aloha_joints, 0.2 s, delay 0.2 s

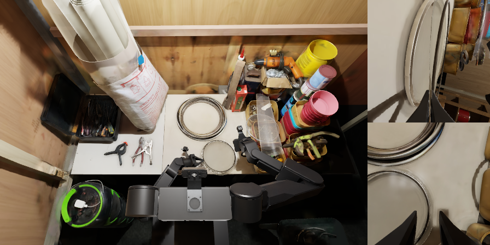R joints -35 64 60 -124 -64 -41 53, 375 -278 146, 49 12 -86, 25 -97 1, 28. L joints -1 -9 -33 99 85 20 -44, 297 -71 37, 22 -91 -34, 13 -32 94, 1. Camera -99 32 1330, 46 1 -89, 0 -100 -1
[-0.015, -0.159, -0.573, 1.736, 1.487, 0.357, -0.775, 0.01, -0.611, 1.121, 1.054, -2.170, -1.122, -0.707, 0.923, 0.28]

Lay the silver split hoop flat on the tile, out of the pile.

[0.000, -0.161, -0.598, 1.752, 1.446, 0.444, -0.773, 0.00, -0.611, 1.121, 1.054, -2.170, -1.122, -0.707, 0.923, 0.29]
